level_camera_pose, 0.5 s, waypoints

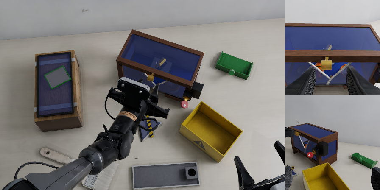R 271 732 211, -34 10 94, 94 -1 34, 100. L 16 775 414, 37 34 87, 92 -1 -39, 41. Camera 950, 0 89 45, 100 0 0
R568683303466510594594499534100 L504694353537534587592499461041

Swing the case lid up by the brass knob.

L503695354535534587593501462041
